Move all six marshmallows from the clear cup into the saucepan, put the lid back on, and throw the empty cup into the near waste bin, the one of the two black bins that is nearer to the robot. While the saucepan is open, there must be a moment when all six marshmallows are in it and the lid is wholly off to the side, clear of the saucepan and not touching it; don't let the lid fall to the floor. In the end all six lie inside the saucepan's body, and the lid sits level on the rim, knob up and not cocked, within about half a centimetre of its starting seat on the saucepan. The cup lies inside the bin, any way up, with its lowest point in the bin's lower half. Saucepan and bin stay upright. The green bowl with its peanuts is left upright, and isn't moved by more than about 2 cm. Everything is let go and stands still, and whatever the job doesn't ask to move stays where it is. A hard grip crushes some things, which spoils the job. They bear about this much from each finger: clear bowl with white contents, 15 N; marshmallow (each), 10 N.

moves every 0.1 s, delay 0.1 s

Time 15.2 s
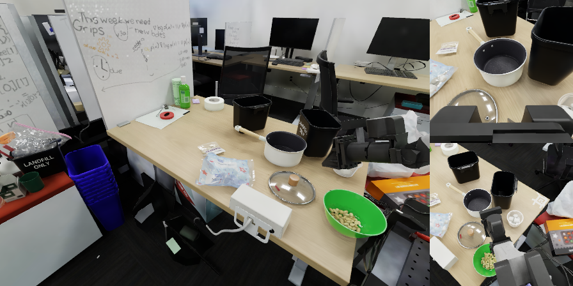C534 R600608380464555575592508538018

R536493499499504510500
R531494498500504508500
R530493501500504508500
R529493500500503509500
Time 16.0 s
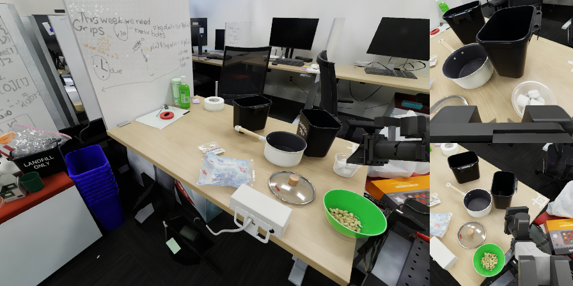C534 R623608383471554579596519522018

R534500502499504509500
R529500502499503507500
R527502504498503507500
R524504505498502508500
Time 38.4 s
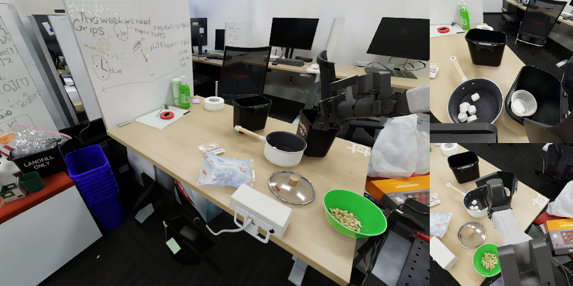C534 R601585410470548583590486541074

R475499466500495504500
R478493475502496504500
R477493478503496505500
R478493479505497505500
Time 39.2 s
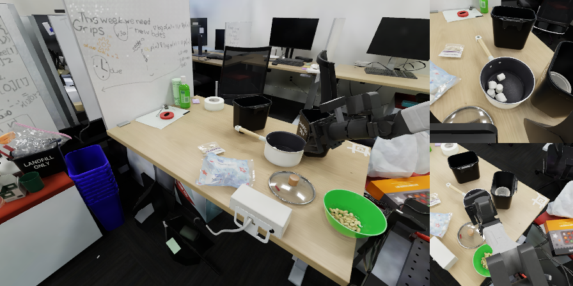C534 R589598392462557573586493550074

R476498478505498506500
R480495482505498505500
R480497484505499505500
R481500487505499505500
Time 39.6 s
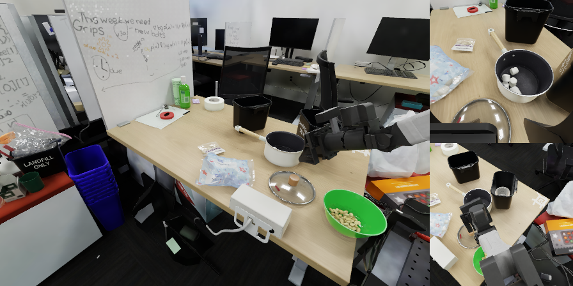C534 R583604385458558570584496554074

R479508483504499505500
R480520484503499503500
R483528488503501502500
R489531492502502502500
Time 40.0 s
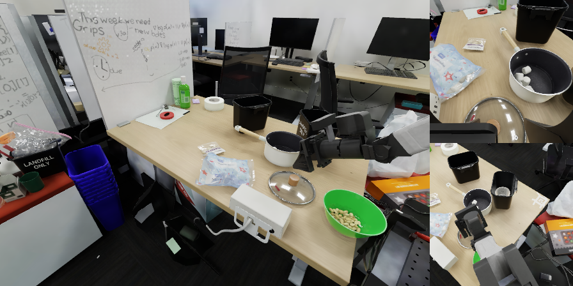C534 R576608378452556568581499558074

R495521496503503502500
R496511502505503502500
R495505506507503502500
R494505505507503502500
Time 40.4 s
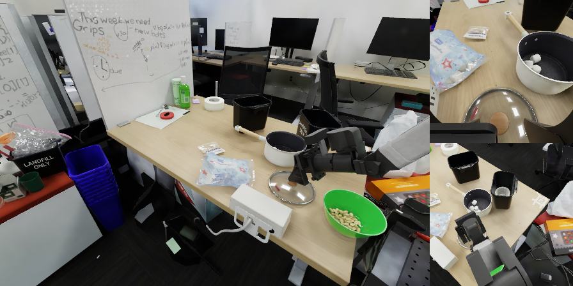C534 R574618376452558566581501558074

R496507503505503502500
R497505503505503501500
R498503503505503501500
R498503503504503501500
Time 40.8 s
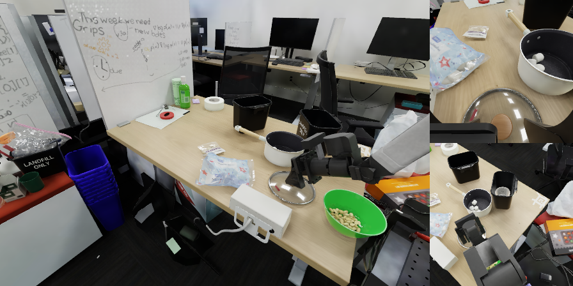C534 R572622376452557567581501558074

R498504502504503501500
R498504502504503501500
R499500503504503501500
R499497503504502501500
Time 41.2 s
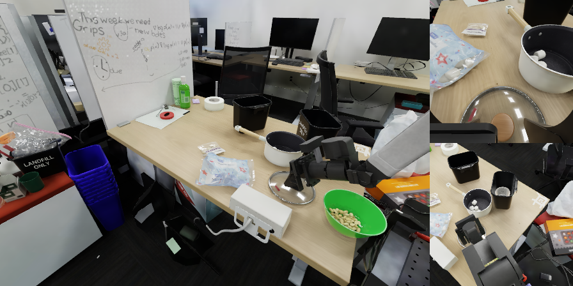C534 R572625376452557567582501558074

R499494503505502501500
R499494503505502501500
R500494503504502501500
R500496502504502500500
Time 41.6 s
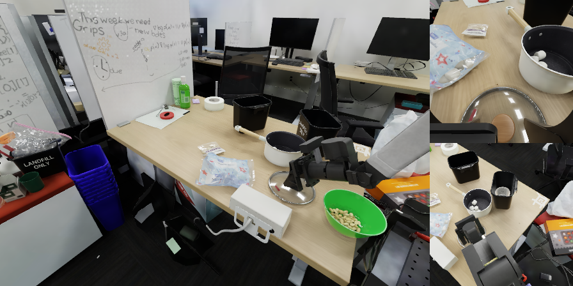C534 R572625376452556568582501558074

R501497501503502500500
R501498500
hold
hold
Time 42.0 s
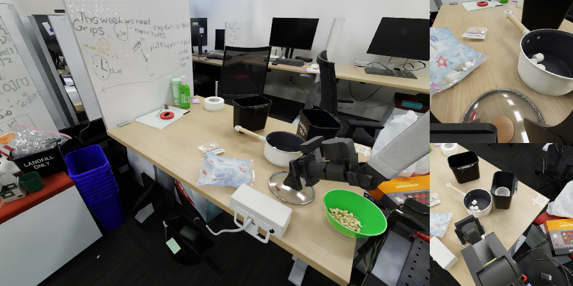C534 R571624377453554570583499556074

hold
hold
hold
R500500499499500500460
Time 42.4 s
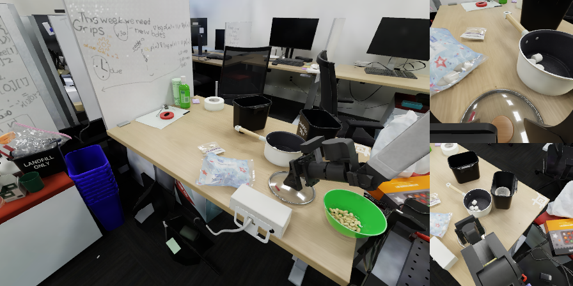C534 R572624377453553570583499556074

R500500499500500500460
R500500499500500500460
R500500499500500500461
R500500500500500500467
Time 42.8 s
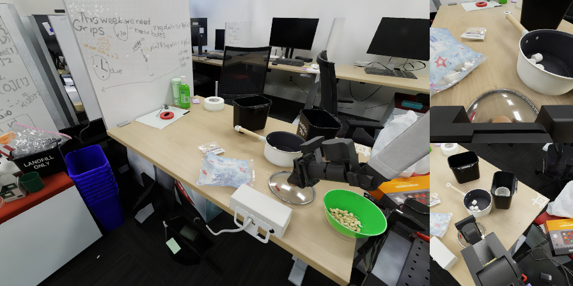C534 R572624377453553570583499556033

R500500500500500500468
R500500500500500500468
R499494502
R498488503
R497474504
R497460505
R497440503
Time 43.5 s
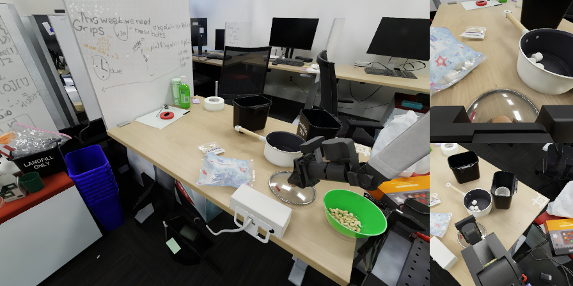C534 R572624376454555569583499556033

R495421505503500502490
R491427510506500504490
R490420513507500505490
R492419512506500504490
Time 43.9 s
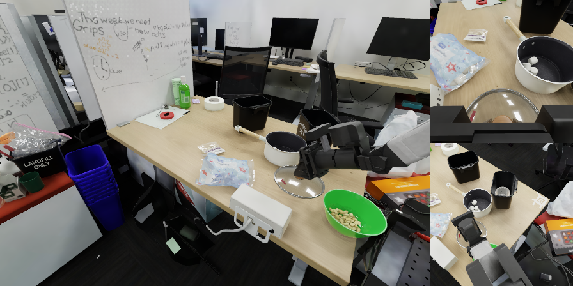C534 R573611374455558568583499556033

R498422524504502503490
R500420541505504504490
R500436539506504504490
R505456542505504504490
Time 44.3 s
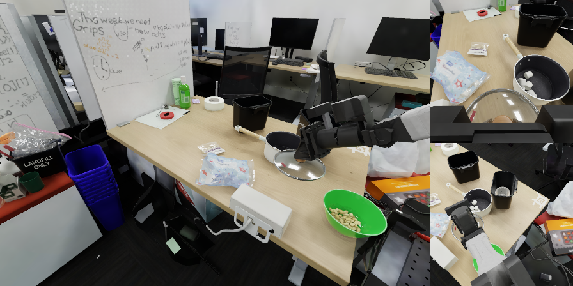C534 R571594379456557569584499555033

R508478540502504502490
R508489546501504501490
R504490540502503501490
R503488541503503502490
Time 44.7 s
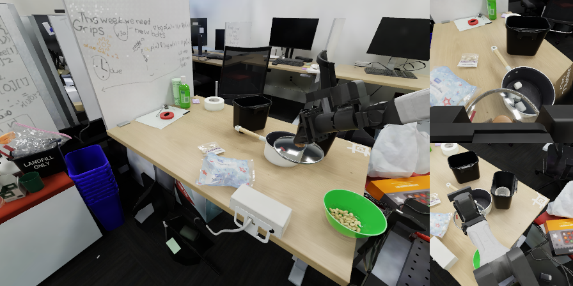C534 R574591391460557572587499549033

R502485544504503502490
R501483555505504503490
R502481547506503503490
R505483545506503503490
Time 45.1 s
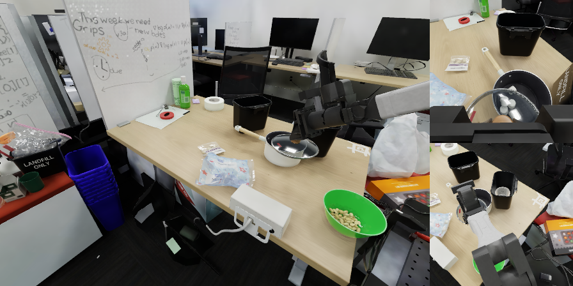C534 R575593401464558573589499546033

R505485542505503502490
R503485544505503502490
R503485541505503502490
R504484532505502502490
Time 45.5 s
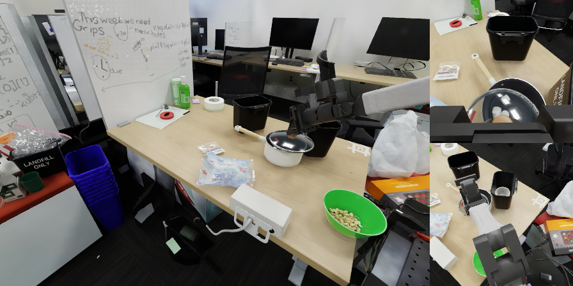C534 R576595411466558574591499542033

R504483528505502502490
R503482526505502503490
R503481527505502503490
R504481526505502503490
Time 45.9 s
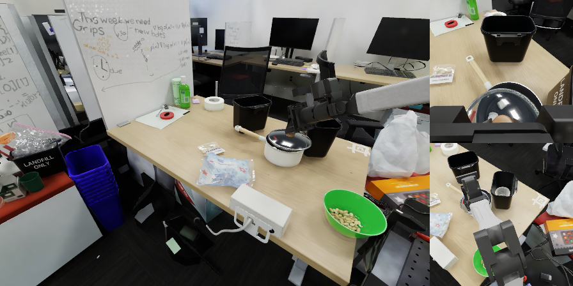C534 R576596416467558574591499541033

R505481525505502503490
R505481524505502502490
R504481524505502502490
R503481523505502503490
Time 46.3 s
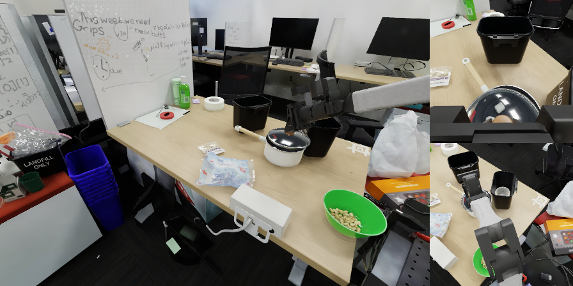C534 R576597419468558575592499540033

R504481520505502503490
R504481517505501503490
R504480516505501502490
R504480516506501502490
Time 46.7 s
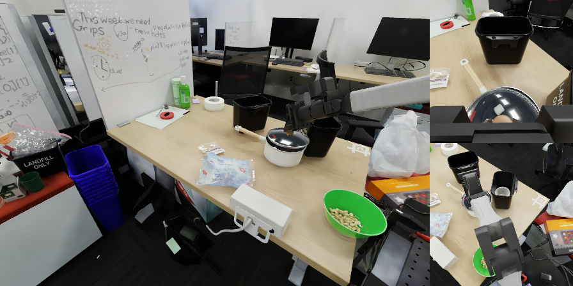C534 R576597420469559575592499539033

R503479516506501503490
R503479516506501503490
R503480515506501502490
R501485511504500502490
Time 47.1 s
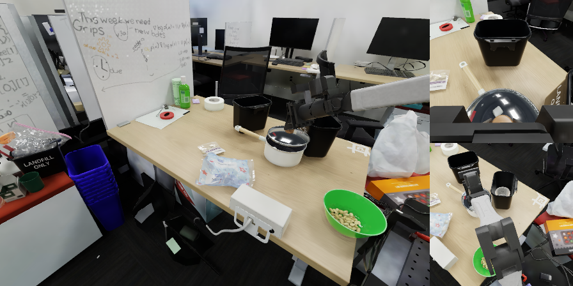C534 R577595422469557576592499539033

R499493505
R497499501
R497502499
R497502499
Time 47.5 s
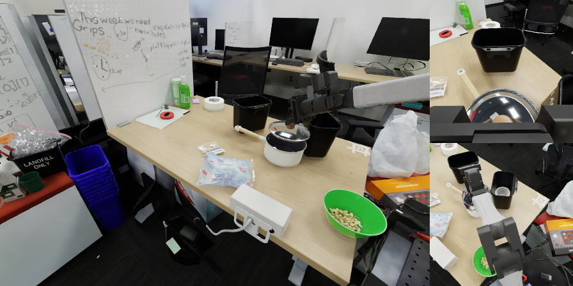C534 R578592425469554578593499537033

R498501499
R498500499
R498500500
R498500500
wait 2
R499510500
R499518499
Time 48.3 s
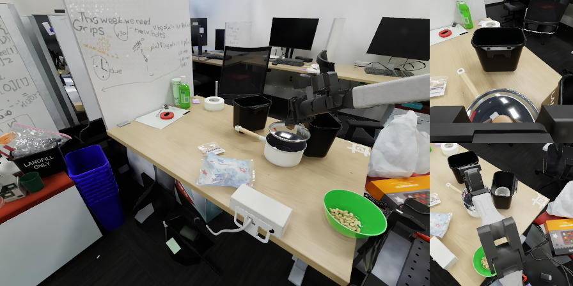C534 R578592425469555578593499537033

R499522499
R500526496
R501527495
R501525495
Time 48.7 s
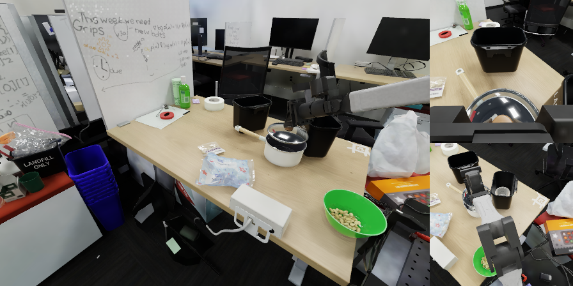C534 R578596426469553579593499538033

R501521495
R501518495
R501517495
R502517496
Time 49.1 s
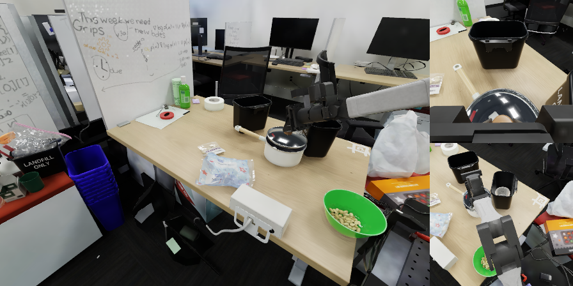C534 R578600425469553579593499538033

R502518495
R502516495
R502514494
R501512494
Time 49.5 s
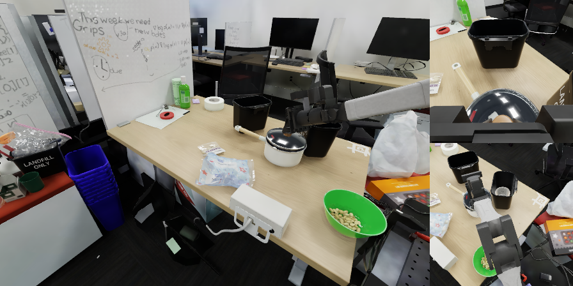C534 R578602426469553579593499538033

R502510494
R502510494
R502511494
R501509494
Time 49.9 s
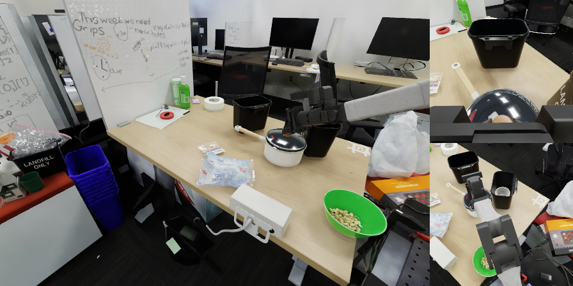C534 R578603425468553579593499538033

R502506496
R502503498
R502503498
R501503498
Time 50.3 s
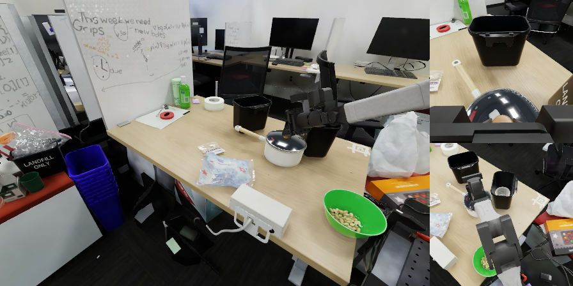C534 R578604425468553578592499538033

R502503498
R502503498
R502502498
R502502498
R501502498
R502502498
R501502498
R502503498
R501503498
R501502498
R501502498
R501502498
R501502498
R501502498
R501501498499500499524
R500500498499500500524
R500499499499500500523
R500497500500501500505
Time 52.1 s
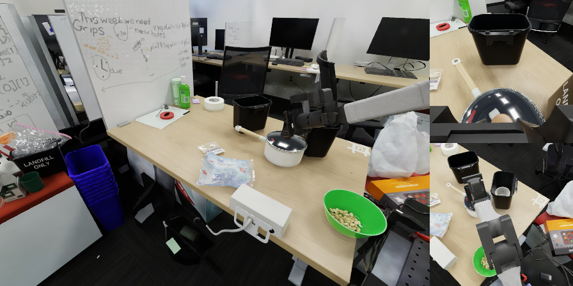C534 R578605424468554578592499538054

R500482501501501500516
R500468502501501501517
R505451490501501501510
R509432480504500502500
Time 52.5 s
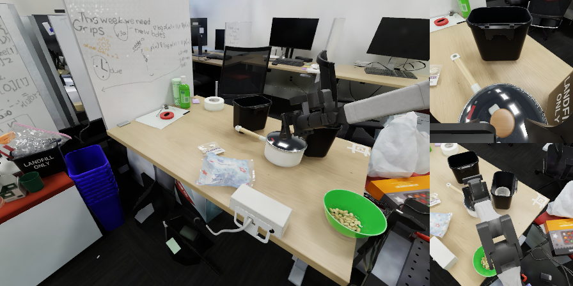C534 R579606422469558576592499538075

R515421467506500502500
R511433476507500503500
R512443472506500503500
R512460472504500502500
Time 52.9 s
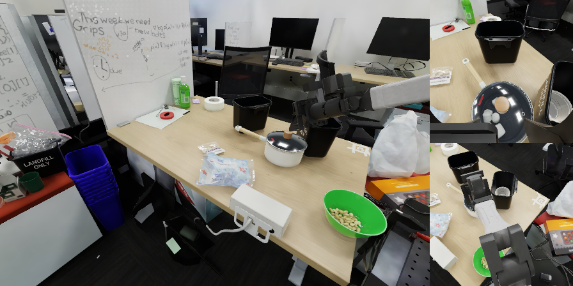C534 R583589413468556577592499538074

R514471465
R508474479
R503475493504501502500
R500479501504501502500
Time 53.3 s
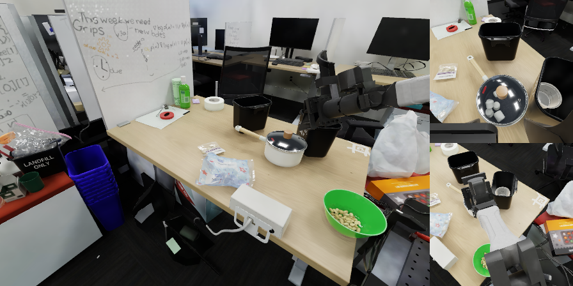C534 R587584403469557576592499538074

R499485502503501501500
R500485502503500501500
R500485502503500501500
R499485502503500501500
R499486502503501501500
R500488503
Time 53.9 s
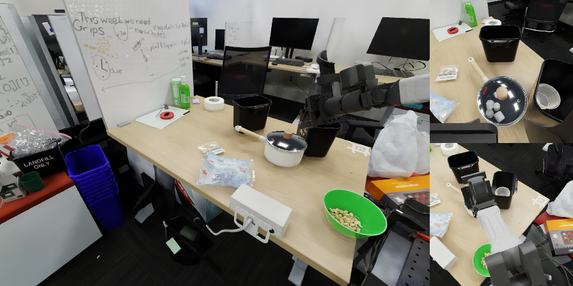C534 R587582403469556577592499538074

R499491503
R499494503
R499496503
R499496503
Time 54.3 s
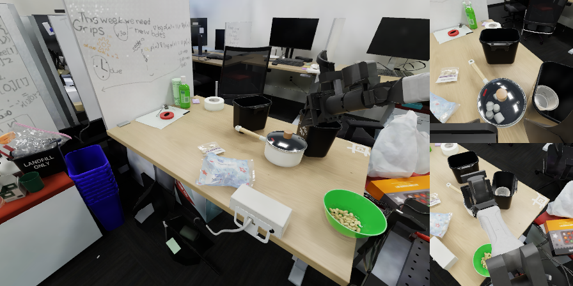C534 R587580403469555578592499538074

R499497502
R499499501
hold
hold
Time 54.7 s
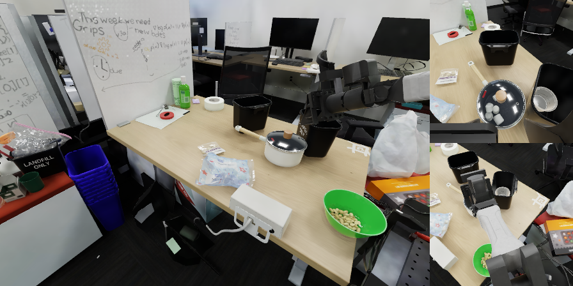C534 R587579404469554578593499538074

hold
hold
hold
hold
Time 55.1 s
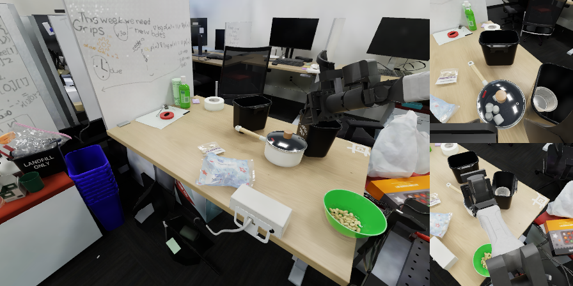C534 R587579404469554578593499538074

hold
hold
hold
hold
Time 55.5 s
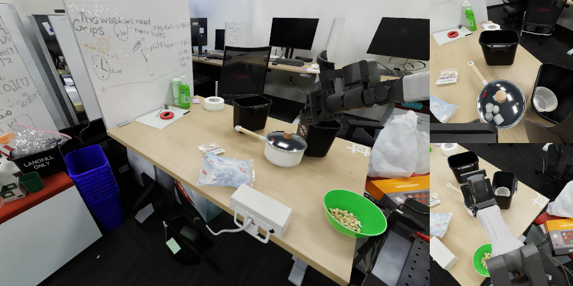C534 R587579404469554578593499538074

hold
hold
hold
hold
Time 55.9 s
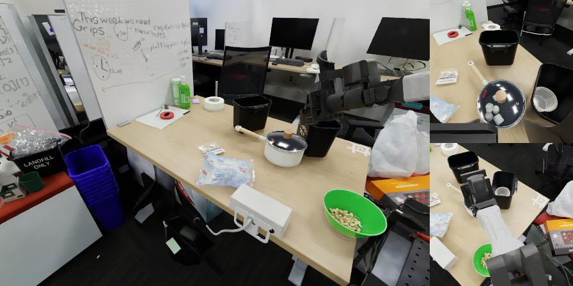C534 R587579404469554578593499538074

done
